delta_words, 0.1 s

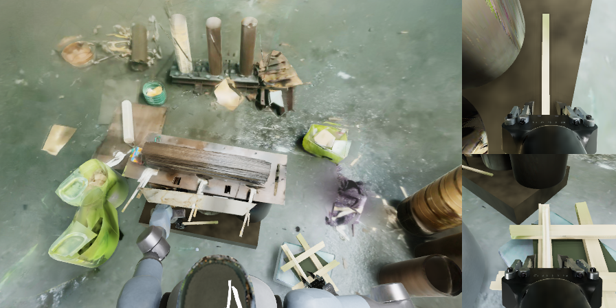R 381 1505 130, -31 77 56, 87 0 48, 40. L -277 1613 428, 25 96 7, 4 6 -100, 42. Camera 1736, 0 87 49, 100 0 0

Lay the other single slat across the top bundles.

R right 0 open 1 L up 1 near 1 tipaway 0 close 42
